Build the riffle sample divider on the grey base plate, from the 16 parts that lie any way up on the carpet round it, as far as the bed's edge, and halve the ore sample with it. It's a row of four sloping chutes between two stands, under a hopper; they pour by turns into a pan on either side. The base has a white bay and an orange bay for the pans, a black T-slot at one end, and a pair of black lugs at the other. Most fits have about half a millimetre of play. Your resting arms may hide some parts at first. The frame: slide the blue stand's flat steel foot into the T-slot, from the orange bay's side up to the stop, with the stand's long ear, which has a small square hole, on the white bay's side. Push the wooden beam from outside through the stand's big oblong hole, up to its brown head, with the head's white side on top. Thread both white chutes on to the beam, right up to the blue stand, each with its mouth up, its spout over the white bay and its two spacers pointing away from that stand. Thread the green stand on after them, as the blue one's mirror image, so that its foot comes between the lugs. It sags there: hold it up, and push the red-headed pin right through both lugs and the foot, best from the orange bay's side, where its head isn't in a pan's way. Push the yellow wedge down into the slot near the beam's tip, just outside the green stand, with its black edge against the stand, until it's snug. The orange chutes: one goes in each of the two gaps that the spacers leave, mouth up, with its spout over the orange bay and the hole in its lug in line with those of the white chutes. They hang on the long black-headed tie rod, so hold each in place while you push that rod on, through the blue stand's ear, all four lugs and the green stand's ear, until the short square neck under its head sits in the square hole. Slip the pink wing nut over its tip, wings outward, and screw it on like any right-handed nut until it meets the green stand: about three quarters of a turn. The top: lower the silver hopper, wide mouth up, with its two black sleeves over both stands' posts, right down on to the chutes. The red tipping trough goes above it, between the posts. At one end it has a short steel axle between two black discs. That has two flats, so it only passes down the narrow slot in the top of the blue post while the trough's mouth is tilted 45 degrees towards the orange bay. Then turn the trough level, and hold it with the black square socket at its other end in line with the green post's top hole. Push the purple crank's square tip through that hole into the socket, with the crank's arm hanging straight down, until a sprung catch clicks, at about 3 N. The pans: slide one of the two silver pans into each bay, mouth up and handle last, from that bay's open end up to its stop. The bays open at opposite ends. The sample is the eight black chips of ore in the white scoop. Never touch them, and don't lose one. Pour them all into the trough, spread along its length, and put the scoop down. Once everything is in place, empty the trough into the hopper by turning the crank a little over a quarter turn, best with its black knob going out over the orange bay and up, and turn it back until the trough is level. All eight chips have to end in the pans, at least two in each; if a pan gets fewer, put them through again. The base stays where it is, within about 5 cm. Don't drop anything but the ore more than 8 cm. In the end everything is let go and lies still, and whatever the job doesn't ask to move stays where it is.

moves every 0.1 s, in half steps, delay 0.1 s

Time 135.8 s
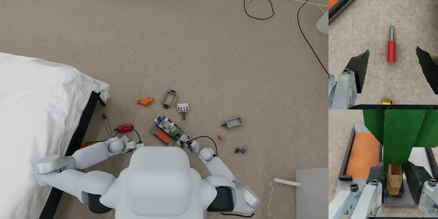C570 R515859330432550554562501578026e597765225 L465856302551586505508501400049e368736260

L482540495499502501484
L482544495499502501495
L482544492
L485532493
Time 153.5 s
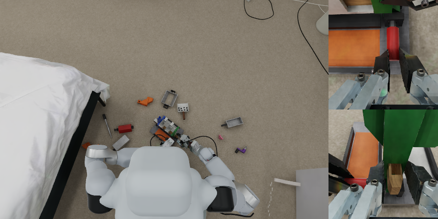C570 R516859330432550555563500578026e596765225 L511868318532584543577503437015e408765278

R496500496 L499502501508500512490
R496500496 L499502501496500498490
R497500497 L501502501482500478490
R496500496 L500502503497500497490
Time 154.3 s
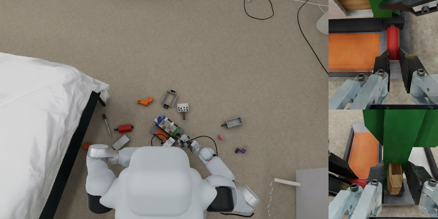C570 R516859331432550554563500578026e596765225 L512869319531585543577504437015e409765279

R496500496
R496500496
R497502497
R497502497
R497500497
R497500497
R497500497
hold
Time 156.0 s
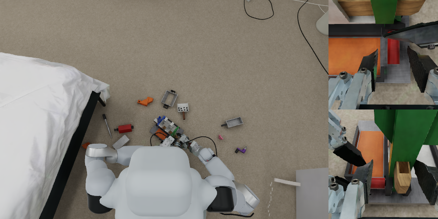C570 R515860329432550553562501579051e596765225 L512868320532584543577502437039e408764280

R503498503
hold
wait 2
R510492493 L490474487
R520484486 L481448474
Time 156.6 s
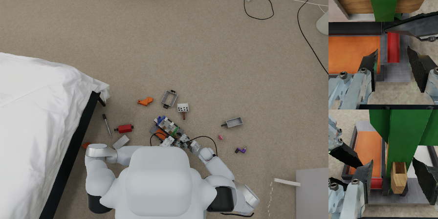C570 R516859330432550553562500579051e597764225 L511867319532585542577502437039e406763279

R515490486 L491458481
R516486479 L479472484500508500540
R525478471 L449476485498516504540
R532478467 L440474486498518507540
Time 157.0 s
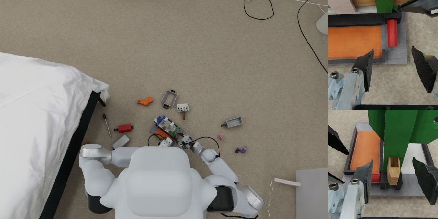C570 R521855326432550554562500579051e601761223 L504861315533586539574503432068e398759279

R515486481 L444478487497520506533
R500494492 L441486487497524506522
R496498496 L431492491498522507511
R499502496 L434492491496522507500
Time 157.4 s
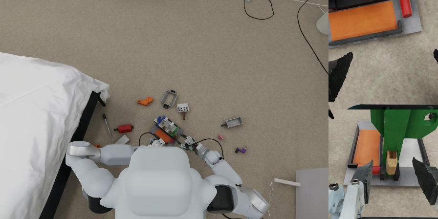C570 R523854324432550553562500579051e604758220 L491859312534588532562505422101e387748281

R499502496 L434492488496524507500e461436520
L434492494498524507500e464436520
L432492490497524508500
L430494490497524508500
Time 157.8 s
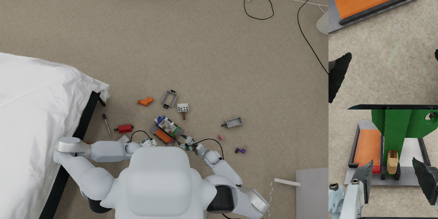C570 R523854324432550553562500579051e604758220 L477858309534591522547504412101e379736283

L432494493497522508500
L431494491497522508500
L434492491496524507500
L432494493496522507500
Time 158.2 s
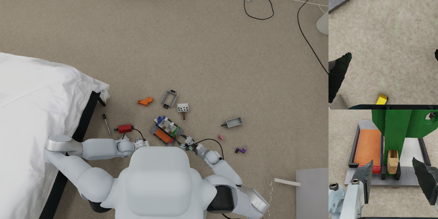C570 R523854324432550553562500579051e604758220 L462857305532594513530503405101e373726283

L432494495498522507500
L429496493497524508500
L435496493497522508500e489458503
L459496500498512504500
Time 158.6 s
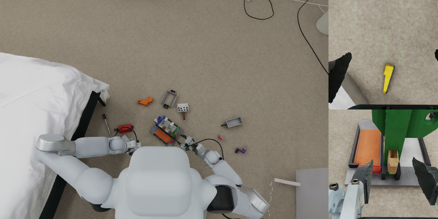C570 R523854324432550553562500579051e603758220 L449856303528596506513502401101e369718282

L466498499500510503500
L466498496500512503500
L465498498498510504500
L473498501498508504500
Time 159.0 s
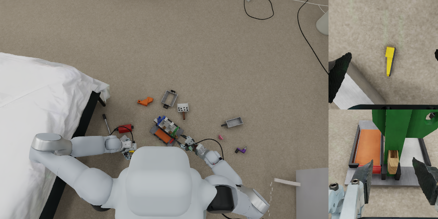C570 R523854324432550553562500579051e603758220 L442856302526596502506501400101e368714282

L480498502500506503500
L484498501500506500500
L486498500500506500500
L484498501
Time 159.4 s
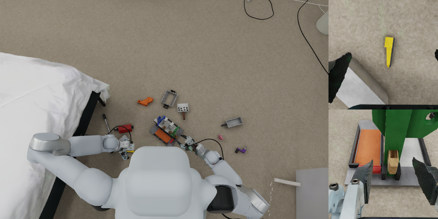C570 R523854324432550553562500579051e603758220 L438856302525597500501500400101e367712282

L486498500500504503500
L486500500
L494500503
hold
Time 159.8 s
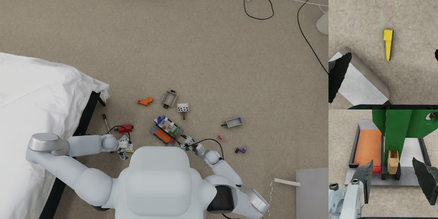C570 R523854324432550553562500579051e603758220 L436856301524597500500500400101e367711281

hold
hold
L499506501500502503460
L496514501500502506460
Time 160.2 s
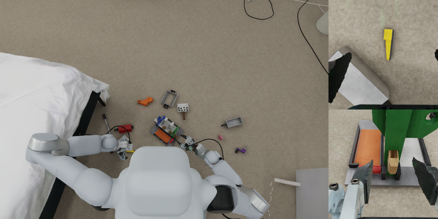C570 R523854324432550553562500579051e603758220 L436856302523597500499500400092e368712282

L497518500500502508460
L497518500500500508460
L500518500501500507469
L497518503501500507481
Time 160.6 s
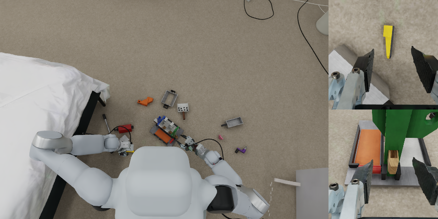C570 R523854324432550553562500579051e603758220 L435860301517599499499500400036e370714285

L499518501500500508493
L498518504500500508500
L500526503501500510500
L498534504501500510500
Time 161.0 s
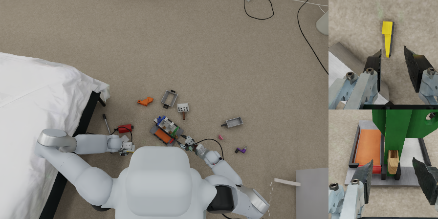C570 R523854324432550553562500579051e603758220 L434864301510599499499499400030e373717288

L501530501501500507500e528518529
L498524504e523510525
L499520501
L499518501
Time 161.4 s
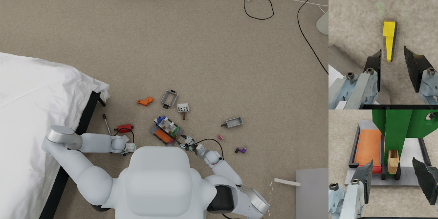C570 R523854324432550553562500579051e603758220 L434869302507600500499500400030e377720292

L501516501
L501510501
L503510503e515502516
L504514502e518502519
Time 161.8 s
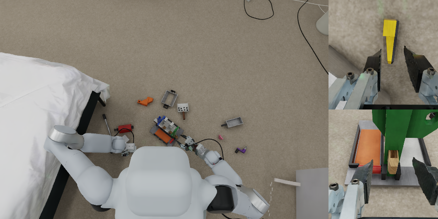C570 R523854324432550553562500579051e603758220 L434872301507600499499499400030e379722294

L500512503
L499506501
hold
hold
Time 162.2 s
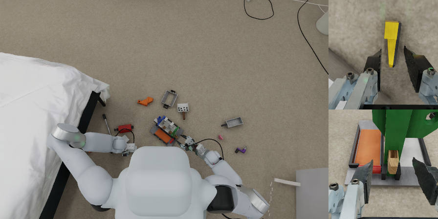C570 R523854324432550553562500579051e603758220 L434873302507600500499500400030e381722295

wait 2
L501500501500500500471
L500500500500500500471
L500500500500500500482
L500500500500500500490
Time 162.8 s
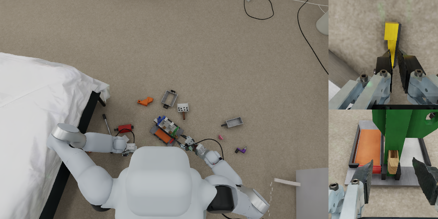C570 R523854324432550553562500579051e603758220 L434873301507600500499500400011e380722295

L500500500500500500490
L500500500500500500490
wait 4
L500484500
L500466500
L501446501
L503434500
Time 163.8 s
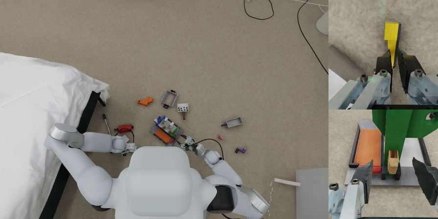C570 R523854324432550553562500579051e603758220 L434867302507600500499500400011e379719295

L504458499
L506484497e503486509
L502498496e507494510
hold
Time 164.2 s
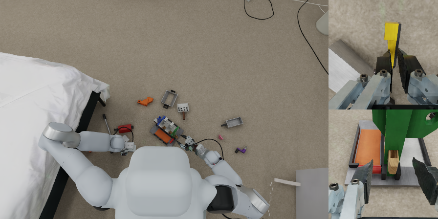C570 R523854324432550553562500579051e603758220 L434862301507600500499500400011e377714294

hold
hold
R499470499507492496540 L522490506499508493490
R499440499513482493540 L542480510499516484490
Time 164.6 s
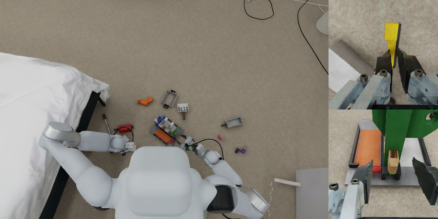C570 R523852323431550553560499580061e605756220 L436862302509600499496499400011e377713295

R500426503514480492539 L545478515499518482490
R498424504514480492521 L541480511498518483490
R494424500514480492509 L541478514499520484490
R496428501514480492500 L539480515499518484490
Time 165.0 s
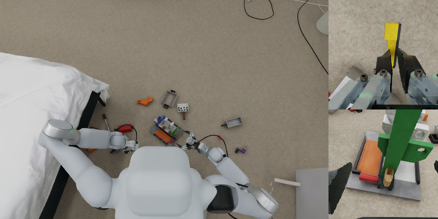C570 R523838323427549547548487587100e613749222 L446857304522597496482500402011e378710297

R493428498516478493500 L545478518499520482490
R493424498519474491500 L550476518499522479490
R494442503514480492500 L535482516500516486490
R487450501514480492500 L536480518499516484490
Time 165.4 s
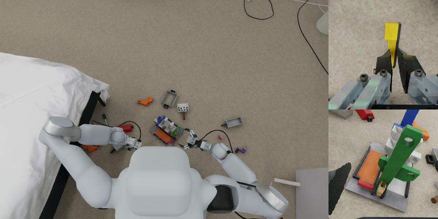C570 R522825323423549541533476591100e618742224 L455852306534594491469502405011e380708300

R480452494519474491500e511486509 L555472520498522477490
R484462498514482495500e506492506 L536482524500516486490
R482472498513484493500 L538482522500516486490
R476474489517476489500 L553474518499522479490
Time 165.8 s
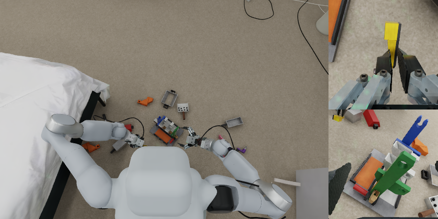C570 R519820321421551534517465592100e620740226 L465848308545588483456505410011e382708302

R479476495513482496500 L539482521500514486490e510510507
R476486492511482495500 L535484522500514486490e511512506
R472492485517476489500 L552476517499522479490
R475488491513482493500 L539482518500516486490
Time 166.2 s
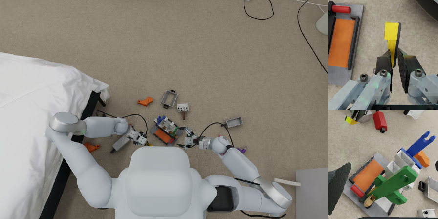C570 R515817318419552527500455589100e621740229 L475843311554580475445512418011e386710305

R472492491511482495500 L539482521500516486490
R466496485517476492500 L551476515498522480490
R472492491513482496500 L539484521500514486490
R479494492511484495500 L531488521500512489490e515522505
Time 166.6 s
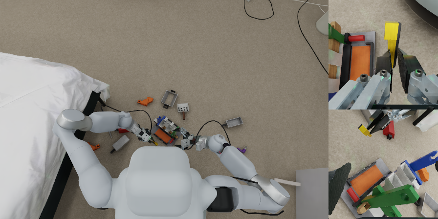C570 R510816316418554521487448584100e620742231 L484838314559574468437518425011e391712309

R483500494513482493500 L534484512498516486490e518526505
R479496492511484495500 L541482517499512484490
R486498497509490495500 L526490516500508489490
R483498494513482493500 L508498509
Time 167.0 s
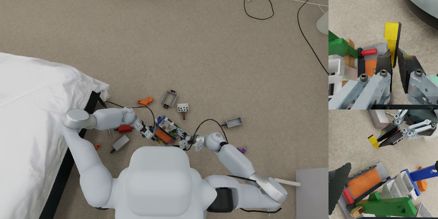C570 R507817315419557516475442578100e619744234 L491835315563567461432524431011e394716310

R480500494519474491500 L503500506
R486498500511484495500 L500500503
R492502500511482495500 Le492510491
R492508497517474489500 Le490512490
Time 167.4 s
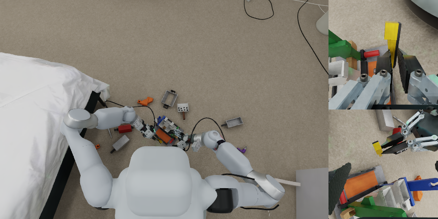C570 R504818313420560509461437567100e617746237 L491835316563567461431524432011e395717310

R494510503520472489500
R497510503520470489500
R501514504520472486500
R500510506520472489500
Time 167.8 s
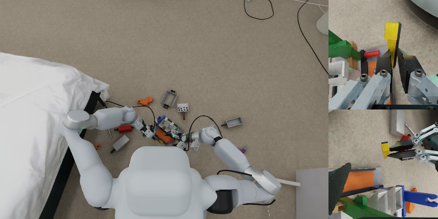C570 R504820313425566502442433547100e616748242 L491835316563567461432524431011e394718309

R498504504511484495500
R500502506e507492516 Le492510491
Re508490512 Le493508493
hold
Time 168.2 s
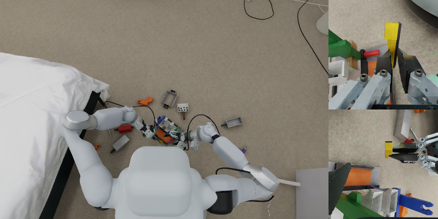C570 R504821313426568500438432539100e615748245 L491835316563567461432524431011e394719309

hold
R501498504
hold
hold
hold
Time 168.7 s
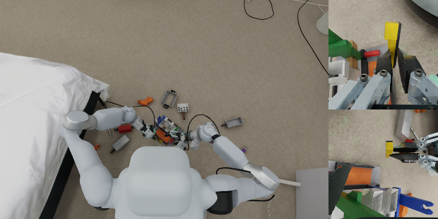C570 R504821313427568500438432539100e616748246 L491835316563567461432524431011e394719309

hold
hold
R496502498500500500460
R493506498500500500460
R490508498500500500460
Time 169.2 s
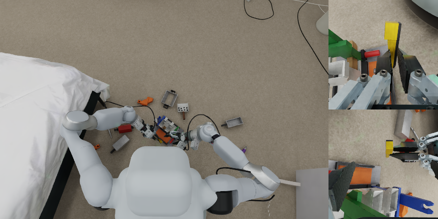C570 R503821313427568500438432539072e616747246 L491835316563567461432524431011e394719309

R490508498500500500460e504492518
R492508500499500499468e507488521
R496510498500498497481
R493510498500500500493
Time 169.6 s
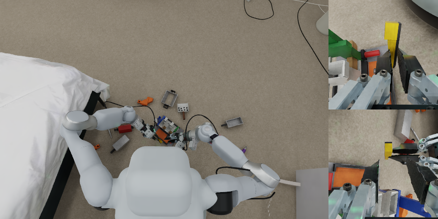C570 R502823313427568500437433539030e616747249 L491835316563567461432524431011e394719309

R490510498
R482520498e494506517
R473528495499500499500e490510521
R476526495
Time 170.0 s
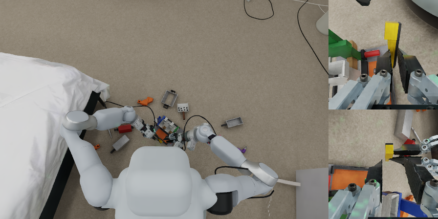C570 R498826313427568501437433539029e614748250 L491835316563567461432524431011e394719309

R480520497
R484516498
R486514500
R487512501e497500517
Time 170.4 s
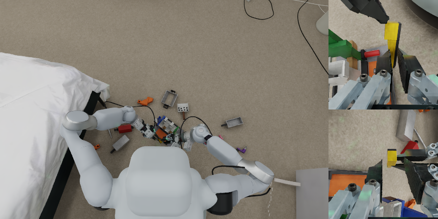C570 R495829313427568500437433539029e612751252 L491835316563567461432524431011e394719309

R492510500e501496518
R493510498
R493512498
R490510501
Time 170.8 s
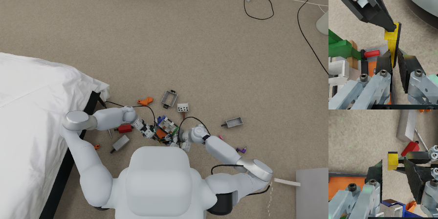C570 R493831313427568500437433539029e611751254 L491835316563567461432524431011e394719309

R493506501
hold
hold
hold
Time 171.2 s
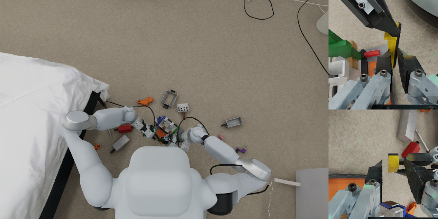C570 R492832313427568500437433539029e611752254 L491835316563567461432524431011e394719308

R500500500500500500471
R500500500500500500471
R500500500500500500482
R500500500500500500489
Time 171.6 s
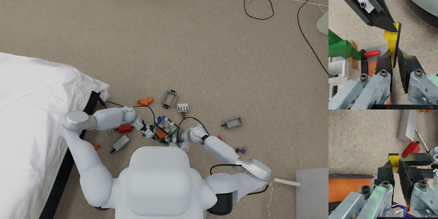C570 R492832313427568500437433539012e611752255 L491835316563567461432524431011e394719308

R500500500500500500489
R500500500500500500489
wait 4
L499500499500500500519
L500500500500500500519
L500500500500500500515
L501500499500500500505
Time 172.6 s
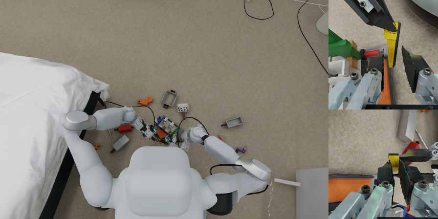C570 R492832313427568500437433539012e611752255 L491835316563567461432524431028e393719308

hold
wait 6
L484484509
L470468518
L452452531
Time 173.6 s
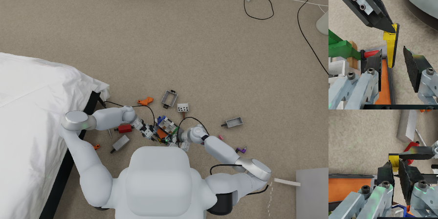C570 R492832313427568500437433539012e611752255 L488832318563567461432524431028e391717308

L447442534
L467464523e472486482
L490490510e486504488
hold
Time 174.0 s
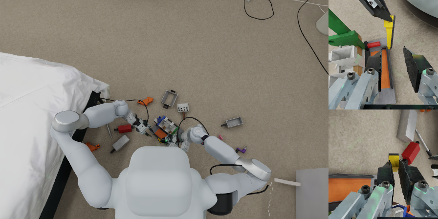C570 R492832313427568500437433539012e611752255 L482825322563567461432524431028e387712305

hold
hold
hold
R523460501 L489456480500500500540
R547420500 L480414458500500500540
